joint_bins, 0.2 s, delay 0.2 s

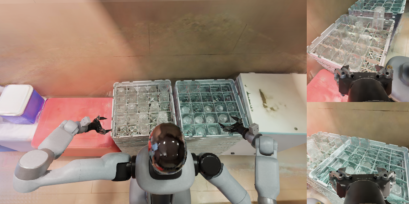R joints -135 49 110 123 55 -29 -50, 299 -430 885, 74 34 -58, 42 -91 -1, 101. L joints 47 35 20 -115 -66 -17 39, 322 349 817, 35 -56 -75, -90 -44 -9, 89. Camera -115 50 1942, 47 -1 -88, -4 -100 -1

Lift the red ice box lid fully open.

128 128 128 128 128 128 128 255 130 126 151 129 149 122 98 238
